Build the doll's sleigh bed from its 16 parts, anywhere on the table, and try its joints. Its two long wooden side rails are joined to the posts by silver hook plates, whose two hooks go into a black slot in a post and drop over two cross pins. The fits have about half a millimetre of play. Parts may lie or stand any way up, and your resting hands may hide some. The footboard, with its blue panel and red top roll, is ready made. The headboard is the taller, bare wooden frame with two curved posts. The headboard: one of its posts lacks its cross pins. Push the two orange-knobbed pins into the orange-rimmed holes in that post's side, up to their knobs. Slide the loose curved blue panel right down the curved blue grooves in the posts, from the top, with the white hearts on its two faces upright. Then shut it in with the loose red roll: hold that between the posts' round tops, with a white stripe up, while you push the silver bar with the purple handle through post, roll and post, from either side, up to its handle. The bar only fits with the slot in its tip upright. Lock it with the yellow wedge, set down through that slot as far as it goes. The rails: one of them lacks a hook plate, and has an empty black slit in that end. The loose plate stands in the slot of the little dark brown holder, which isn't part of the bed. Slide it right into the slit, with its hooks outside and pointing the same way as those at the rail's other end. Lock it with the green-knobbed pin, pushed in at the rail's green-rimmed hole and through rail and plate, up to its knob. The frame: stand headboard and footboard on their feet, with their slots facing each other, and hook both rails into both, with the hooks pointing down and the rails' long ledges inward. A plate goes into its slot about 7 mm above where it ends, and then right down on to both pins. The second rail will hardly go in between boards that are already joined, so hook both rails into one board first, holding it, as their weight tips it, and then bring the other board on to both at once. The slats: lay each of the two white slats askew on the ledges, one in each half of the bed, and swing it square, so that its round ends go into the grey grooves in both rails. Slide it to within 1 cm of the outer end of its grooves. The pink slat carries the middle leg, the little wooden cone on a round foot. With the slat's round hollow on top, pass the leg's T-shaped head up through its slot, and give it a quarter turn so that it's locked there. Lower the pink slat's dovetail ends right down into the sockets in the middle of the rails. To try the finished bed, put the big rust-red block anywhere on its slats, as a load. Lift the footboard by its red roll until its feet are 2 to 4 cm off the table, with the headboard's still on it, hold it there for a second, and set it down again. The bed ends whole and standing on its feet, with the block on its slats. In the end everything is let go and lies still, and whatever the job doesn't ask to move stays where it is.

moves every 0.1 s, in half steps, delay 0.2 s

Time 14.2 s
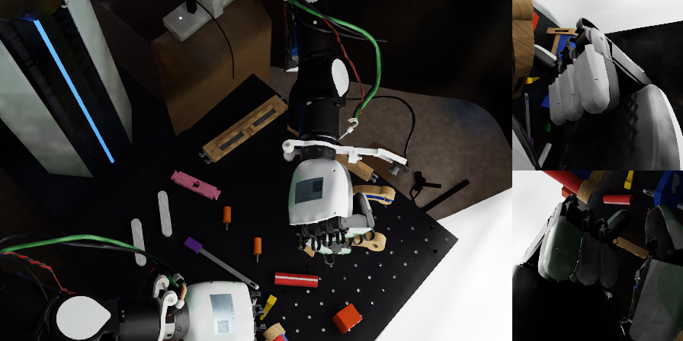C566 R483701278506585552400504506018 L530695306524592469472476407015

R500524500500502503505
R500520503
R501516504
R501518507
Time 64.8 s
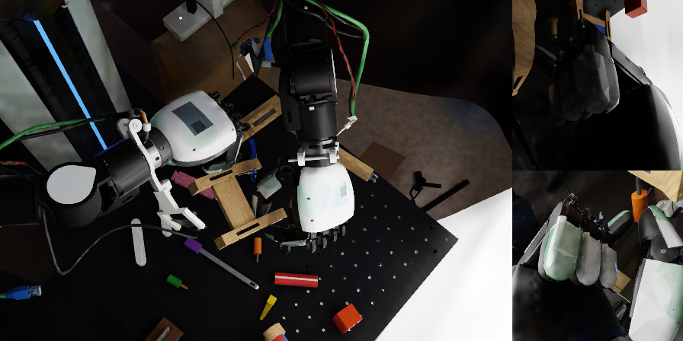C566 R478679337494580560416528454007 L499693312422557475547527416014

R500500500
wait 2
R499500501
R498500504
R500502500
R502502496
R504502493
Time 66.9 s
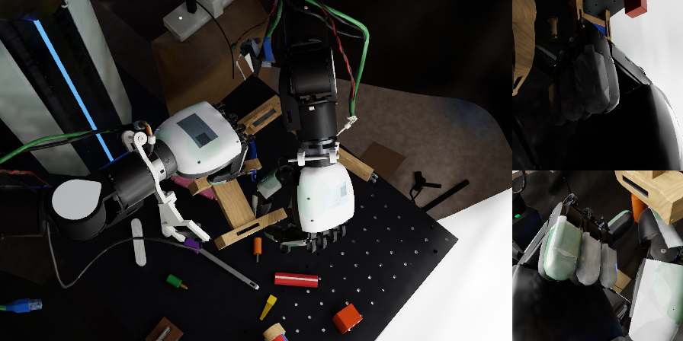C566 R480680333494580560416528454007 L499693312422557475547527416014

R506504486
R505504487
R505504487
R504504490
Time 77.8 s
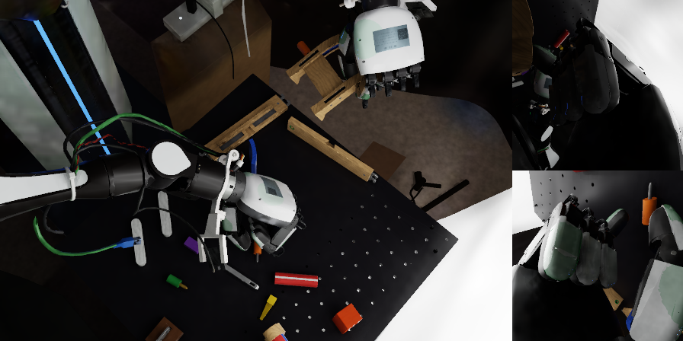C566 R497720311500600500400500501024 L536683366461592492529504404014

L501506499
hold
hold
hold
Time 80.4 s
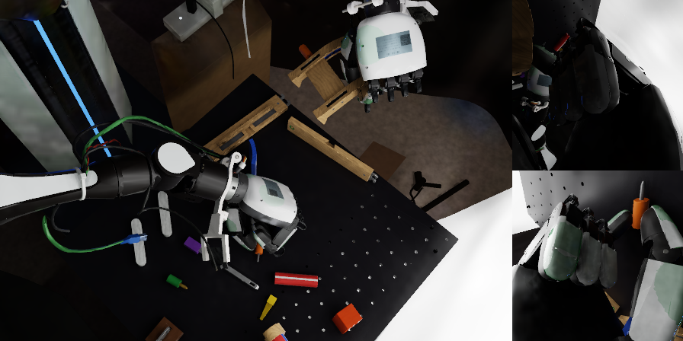C566 R498726313501600499400501502011 L537685366461592492530505405014

R497504500
R497504500
R497504500
R497504500
R497504500
R497504500
R497504500
R497504500
R497504500
R497504500
R500480500
R500458500501500499500
R515434510506496489500 L493504493500500506491
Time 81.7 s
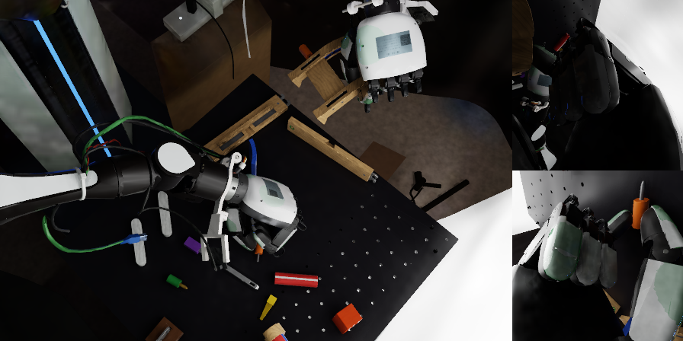C566 R498726313500600500400500503010 L537685366461592492530505405014

R531418515509492480500 L486508483500502514491
R525438509506494483500 L489506486500502511491
R521440513507492485500 L489508483501500516491
R522434520512490480500 L484510477501498524491
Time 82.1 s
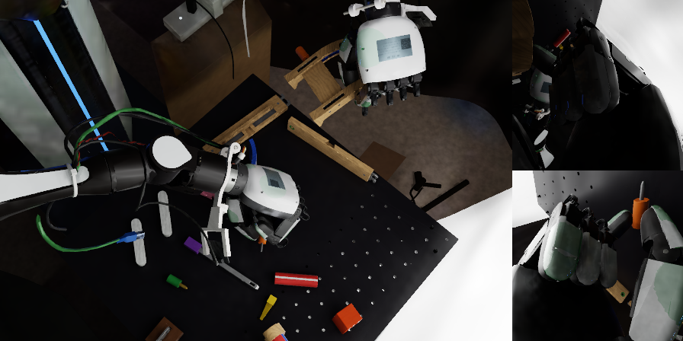C566 R500717316505600505400505500010 L536685364456589492530506405014

R525428523513488479500 L484512477501500524491
R521424525509486480500 L482512473501500524491
R515422527512486480500 L481512468502498526491
R512420530513484482500 L481510468502498526491
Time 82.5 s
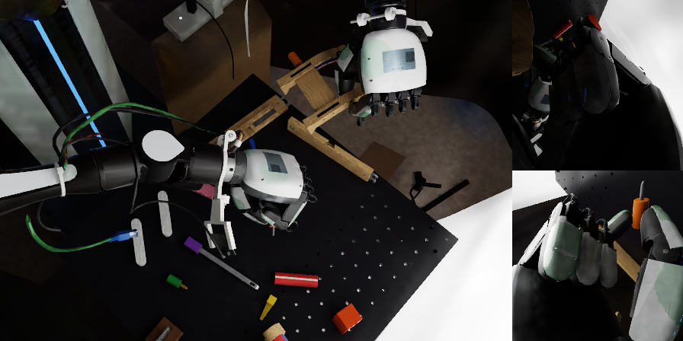C566 R504708320515598515401516495010 L533686360443582490530509405014

R504420530512482483500 L478508466501500527491
R498420530512482483500 L478508466499500528491
R494420531512482486500 L480510464501498527491
R482424531512482489500 L480508464501498527491
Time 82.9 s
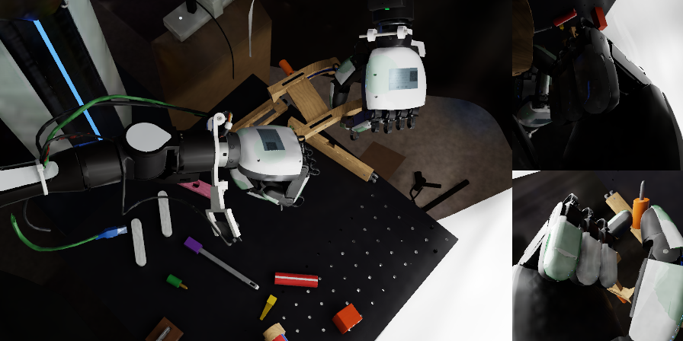C566 R506695327522594527404527487010 L529687355430570489530514406014

R474424533510480490500 L478506463499498528491
R470426532509480492500 L478506463498498527491
R460432527507482496500 L477508461499500525491
R449438524507482499500 L475508460501500527491
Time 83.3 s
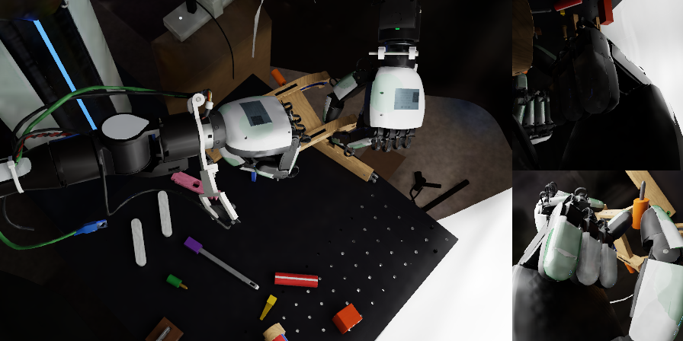C566 R502683334522589539408533478010 L526688348418556485529518406014

R444444523504484502500 L474506458499500528491
R439450511500488506500 L469508455501500530491
R433456506497490508500 L461512454501500533491
R445466503497492506500 L466512461499502525491
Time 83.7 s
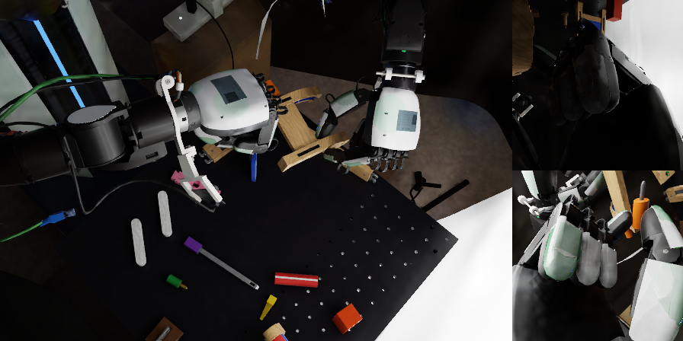C566 R492675340515587547410532470010 L523688341410540483528522407014

R453474497498496504500 L460516458501502530491
R453480495498500507500 L456516451501500535491
R470484495 L453520445500498541491
R489486497 L446524444499500542491
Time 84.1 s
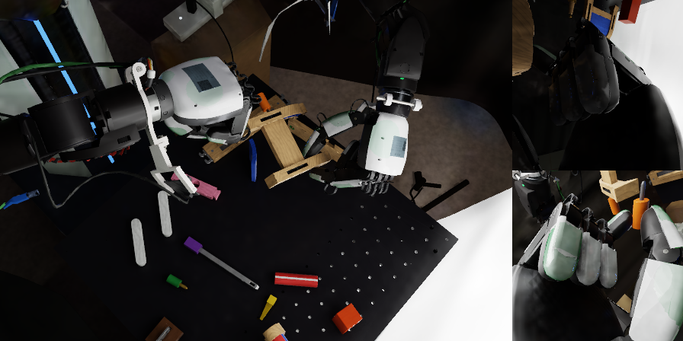C566 R482670341506587548409525466010 L517690333404521481524527407014

R499490499 L445526445499500542491
R500490500 L447528451499500537491
R501492501 L461522468501502524491
R500492503 L464516477501502518491
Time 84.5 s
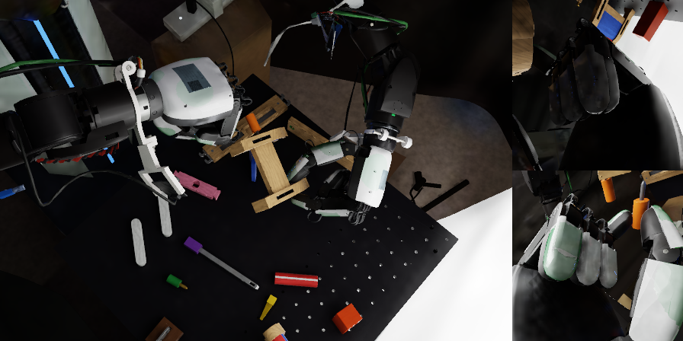C566 R479670340505588548409523467010 L510692324403494477520531407014

R500494503 L467510479498498518491
R501496501 L471508481500498517491
L476508487500500511491
L478502491500500506491
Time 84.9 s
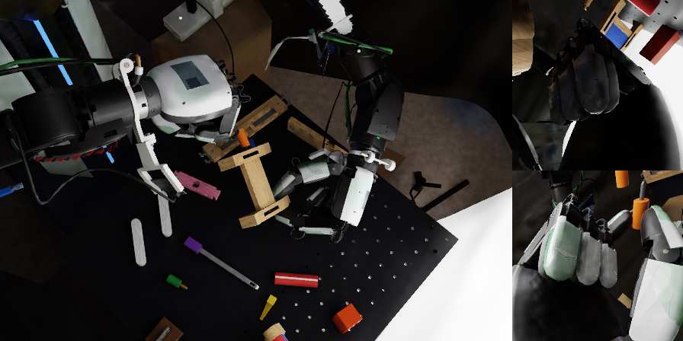C566 R479669341505588547409524466010 L505696319405482476517534407014

L479498495
L480496500
L483494502
L486494502500502503491
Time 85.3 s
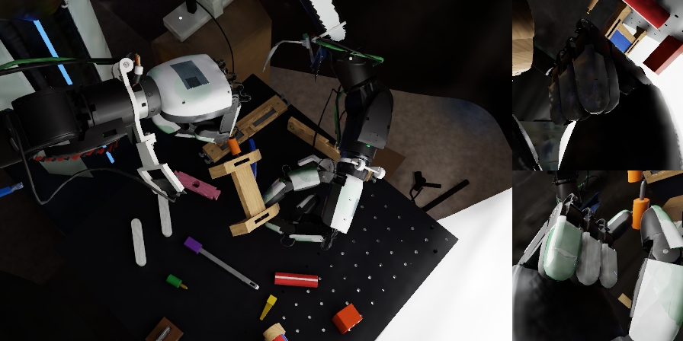C566 R479669341505588547409524466010 L501697317405479475517534408014

L487494501
L492496500
L496496501
L499496501
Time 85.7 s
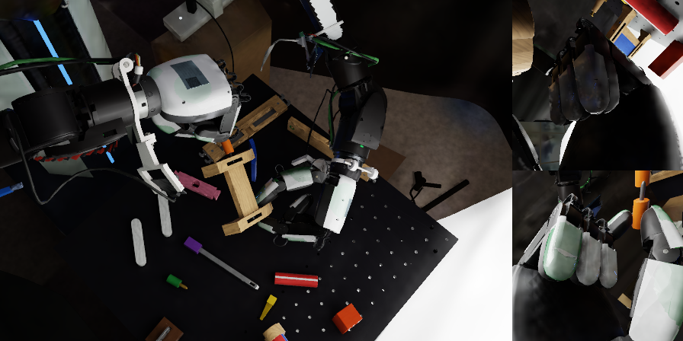C566 R479669341506588547409524466010 L498697317405479476516535408014

L499496501
hold
L499496501
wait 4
R502504496
R504508493
R507512490
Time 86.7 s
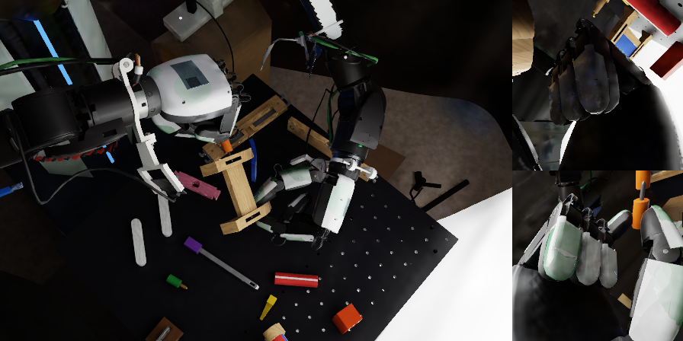C566 R479669340506588547409524466010 L498696317405478476515535407014

R504510490
R504510490
R504512493
R504512493
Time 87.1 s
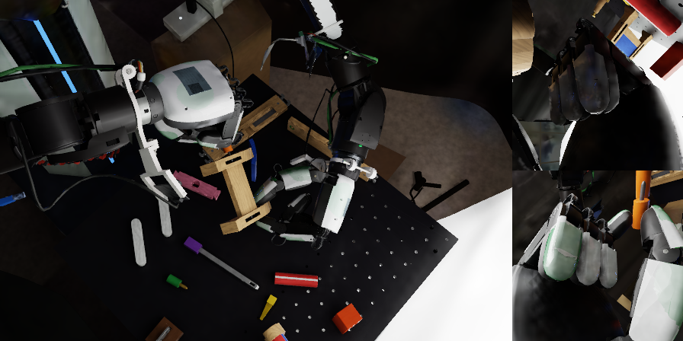C566 R480670339506588547409525466010 L498696317405478476515535407014

R503506497
hold
hold
hold
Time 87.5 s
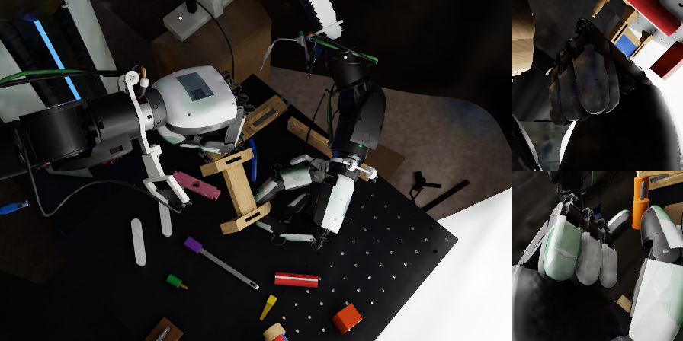C566 R481671338506588547409525466010 L498696317405478476515535407014

hold
R503506497
R504508496
R503508497
R501504499
hold
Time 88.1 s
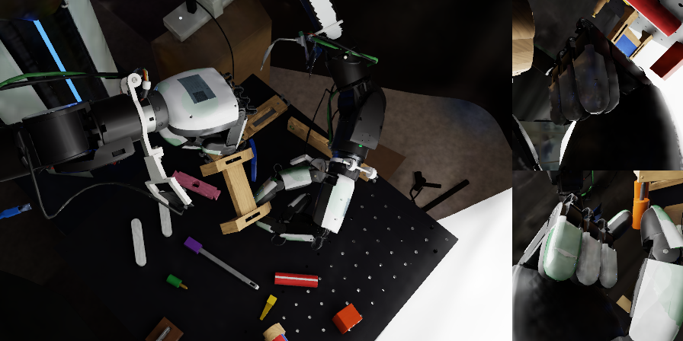C566 R482672337506588547409524466010 L498696317405478476515535407014

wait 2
R499500499
R500498497
R500502494
R503506492
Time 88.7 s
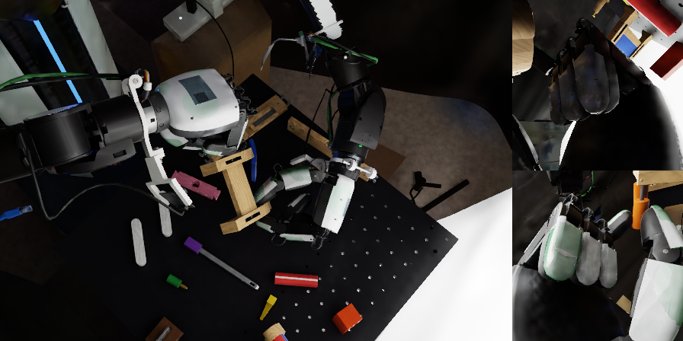C566 R482672337506588547409524466010 L498696317405478476515535407014

R502508490
R502508490
R502506490
R500504489
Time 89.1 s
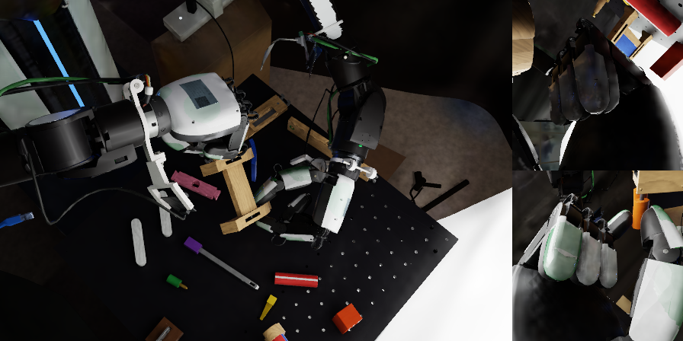C566 R482673336506588547409525466010 L498696317405478476515535407014

R499502493
hold
hold
hold
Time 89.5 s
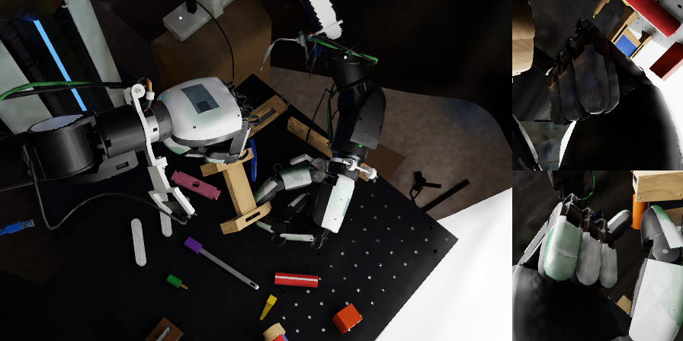C566 R482673335506588547409525466010 L498696317405478476515535408014

R502504493
R503506489
R503506492
R503508492
R503508489
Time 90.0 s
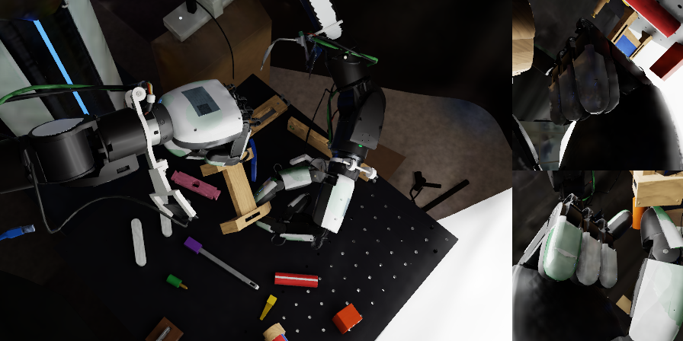C566 R483674334506588547409525466010 L498696317405478476515535408014

R502506490
R503504492
R503502494
R500502494
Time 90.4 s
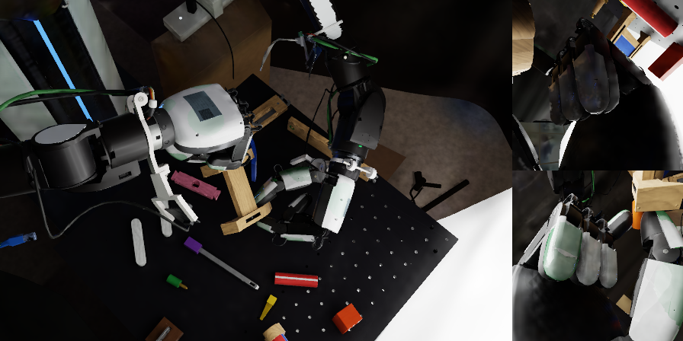C566 R483675333506588548409525466010 L498697317405479476516535408014

R500502494
R500502494
R502502496
R502502496
R502502496
R500502497
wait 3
R500500497499500499523
R500500497499500499523
R500500497500500500516
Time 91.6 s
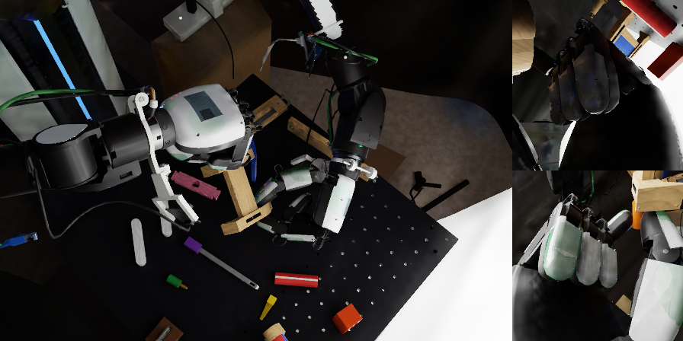C566 R483675333506588548409525465011 L498697317405479475516535408014

R497500500500500500511
R499500499500500500508
R499500499500500500507
R499500499500500500506
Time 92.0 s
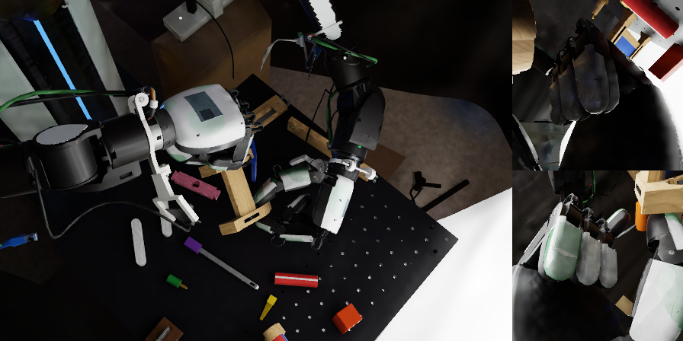C566 R483675333506588548410525466021 L498697317405479476516535408014

R499500499500500500506
R499500499500500500505
R500502500500500500505
R500500500500500500505
R500500500500500500505
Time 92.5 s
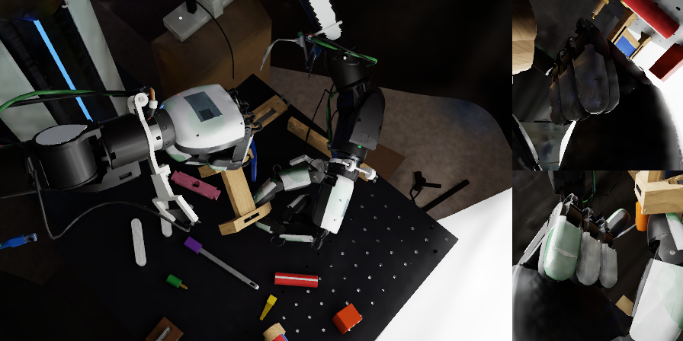C566 R483675333506588548410525466022 L498697317405478476516535408014

R493494513500500500505
R487486527501500499505
R488474534500498494476
R492466535500498492476 L502506496
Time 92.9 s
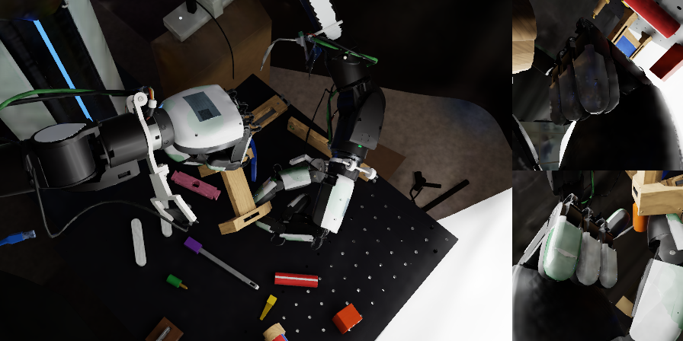C566 R482675333506588547409524466022 L498696318405478476515535407014

R499456534496498482486 L503508494
R504452530492498474500 L502508496
R506464533488500470500 L500506497
R506480536487502469500 L499504499
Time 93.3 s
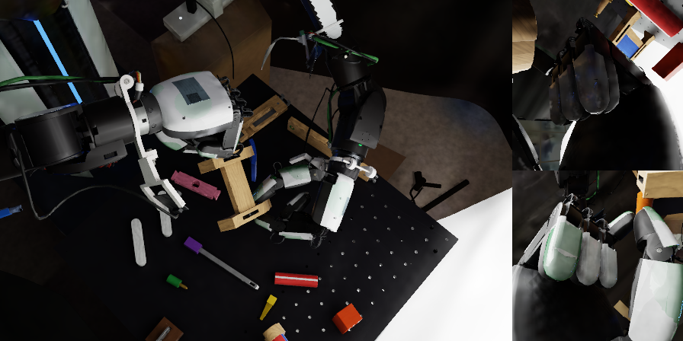C566 R482670335514590541411529466000 L498696318405477477514535407014

R499492540488504470500
R495496541487504471500
R499488545487508471500
R504484551491510473500
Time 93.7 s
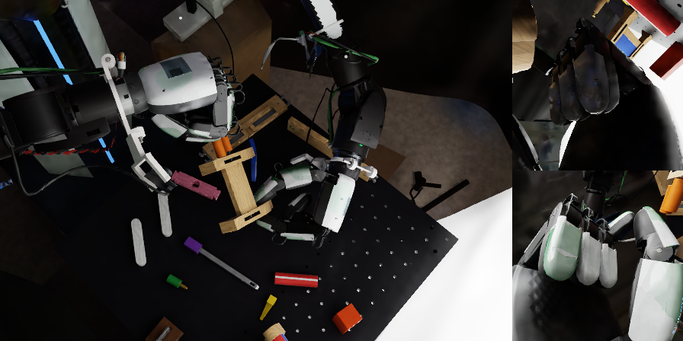C566 R484666337536589527418544463000 L498696318405478476515535408014

R507486554492514477500
R507490557491516481500
R496508551490518493500
R488524545489518500500
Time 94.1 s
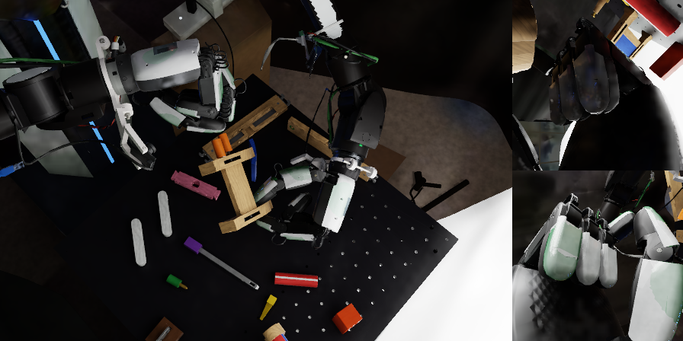C566 R486663338555583507423554466000 L498696318405478476515535408014

R489540541494512503500
R495546538501506504500
R496544531503504506500
R498536524501504504500
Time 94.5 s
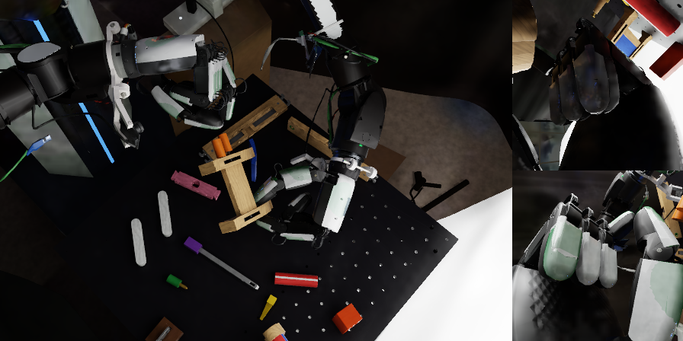C566 R485667341558581490420553471000 L498696318405478476515535408014

R500524520
R499520523506498503500
R500518520506500503500
R498520518506500503500
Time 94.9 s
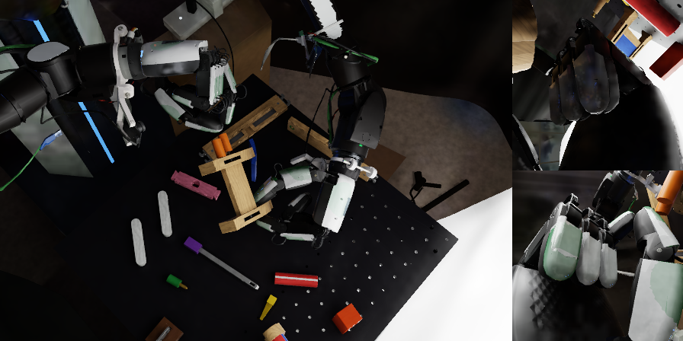C566 R484672342556582486419551473000 L498696318405478476515535408014

R497522520
R497520520506500503500
R497520517506502503500
R500512517
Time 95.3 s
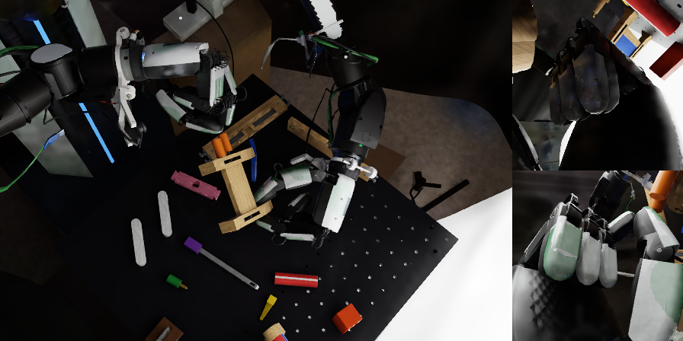C566 R484675343556581485418551474000 L498696318405478476515535408014

R500508517506498503500
R500504514506498503500
R500502514
R500502514
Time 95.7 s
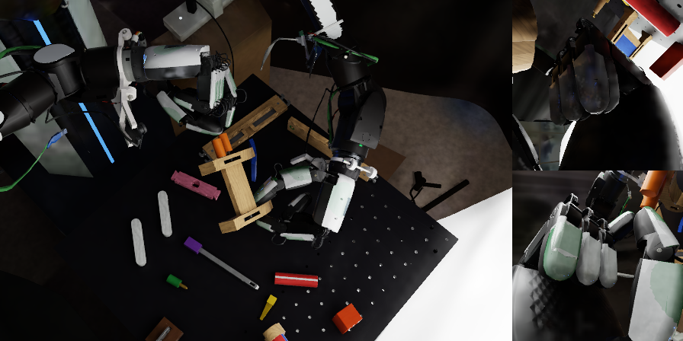C566 R484676343556582485418551475000 L498696318405478476515535408014

R500502514
R500500511
R498500507
R498500504
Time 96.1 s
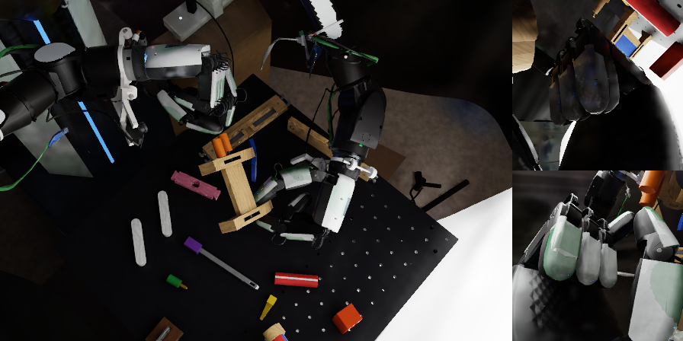C566 R484677344555582486417551475000 L498696318405478476515535408014

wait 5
R504502499
R507504499
R507506493
R507504485
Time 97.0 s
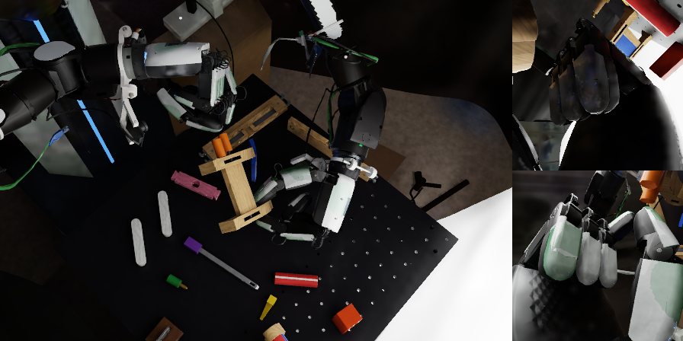C566 R484677345555583487417551475000 L498696318405478476515535408014

R508504482
R508502479
R508502476
R505502482
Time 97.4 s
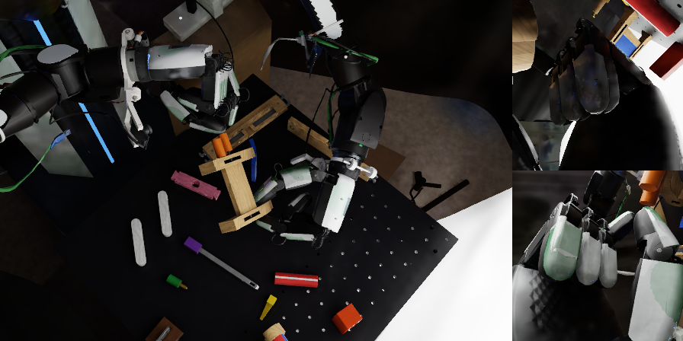C566 R485678344555583489418551475000 L498696318405478476515535408014

R503502483
R502502487
R502502490
R502502490
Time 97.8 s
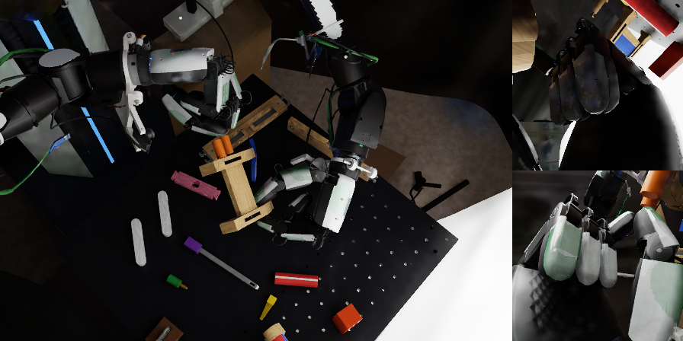C566 R486678343555583489418551474000 L498697317405478476516535408014

R500502489
R502502490
R500500492
hold
hold
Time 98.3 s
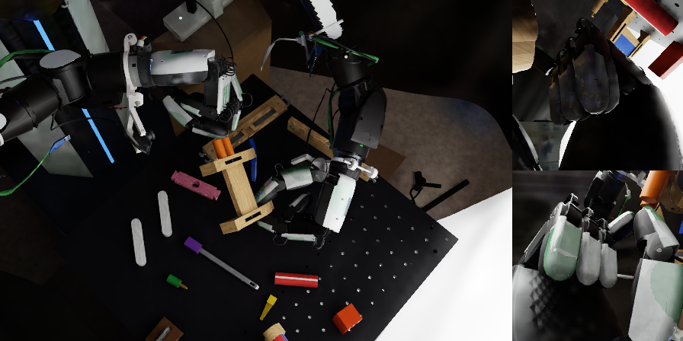C566 R486678342555583488418551475000 L498697317405478476516535408014

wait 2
R492490518
R485478539503500497500
R476460556509502495500 L486500502504506499491
R470446567513502493500 L476504504509512497491
R482456562511496495500 L482500498503508497491
